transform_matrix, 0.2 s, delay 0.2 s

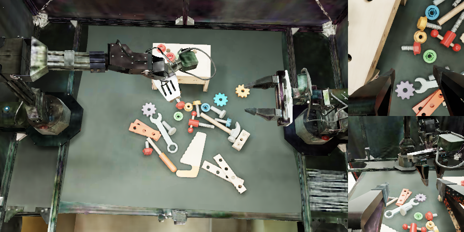R -7 -172 297, -2 100 2, 100 2 3, 60. L 78 36 164, 14 -32 -94, -90 -43 1, 49. Camera -320 25 1050, 32 1 -95, 4 -100 1
right matrix: -0.027 1.000 -0.017 -0.007 -0.019 0.016 1.000 -0.172 0.999 0.027 0.018 0.297; gripper: 0.060
left matrix: 0.406 -0.903 0.141 0.078 -0.844 -0.429 -0.321 0.036 0.351 0.011 -0.936 0.164; gripper: 0.049

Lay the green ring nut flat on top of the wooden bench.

right matrix: -0.025 1.000 -0.017 -0.007 -0.019 0.017 1.000 -0.172 0.999 0.026 0.019 0.297; gripper: 0.061
left matrix: 0.607 -0.761 0.228 0.032 -0.716 -0.648 -0.258 0.027 0.344 -0.007 -0.939 0.087
